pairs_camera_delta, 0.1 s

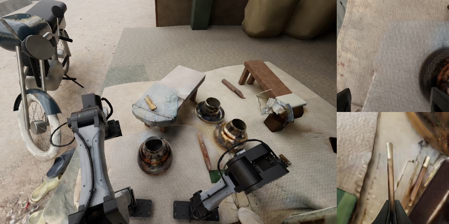R 364 294 790, -26 16 95, 88 -36 30, 5. L -263 99 633, -18 33 93, 93 -24 27, 79. Camera 802, 1 -67 -74

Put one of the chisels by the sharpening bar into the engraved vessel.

R: position x=-21 y=-37 z=-29 rotation rx=-2.4 ry=+0.8 rz=-4.3 grip=-5 | L: position x=+0 y=+0 z=+0 rotation rx=-0.1 ry=+0.0 rz=+0.1 grip=+1
